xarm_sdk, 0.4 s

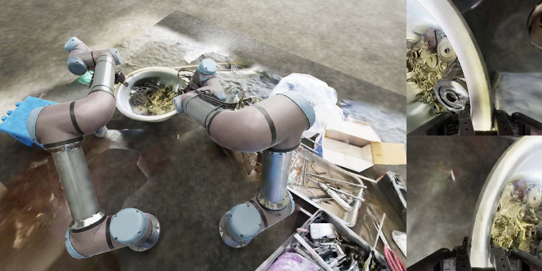R 623 22 133, 16 39 -91, 36 84 42, 30. L 770 378 131, 3 -50 -86, 29 83 -47, 30. Camera -105 -47 974, 52 -3 -85, -3 -100 1
right.set_servo_cartesian([623.2, 21.9, 133.1, 155.4, -0.3, 157.0])
right.set_gripper_position(294)
left.set_servo_cartesian([770.3, 378.2, 131.5, -151.2, 9.8, 166.0])
left.set_gripper_position(292)

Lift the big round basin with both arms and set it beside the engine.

right.set_servo_cartesian([640.6, 25.7, 114.8, 155.2, -0.1, 157.0])
right.set_gripper_position(5)
left.set_servo_cartesian([790.0, 382.1, 114.6, -151.4, 10.3, 166.0])
left.set_gripper_position(0)
